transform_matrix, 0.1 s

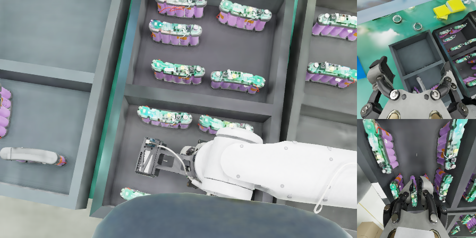R 259 10 138, 3 26 -97, 100 -9 1, 12. L 453 442 367, 73 -33 -60, -39 -92 3, 121. Camera 190 24 1049, 17 3 -98, 15 -99 0
right matrix: 0.086 0.996 0.033 0.259 0.963 -0.091 0.255 0.010 0.257 0.010 -0.966 0.138; gripper: 0.012
left matrix: 0.560 -0.389 0.732 0.453 -0.215 -0.921 -0.326 0.442 0.800 0.025 -0.599 0.367; gripper: 0.121

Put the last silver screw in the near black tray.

right matrix: 0.111 0.993 0.031 0.264 0.956 -0.116 0.270 0.061 0.272 0.000 -0.962 0.094
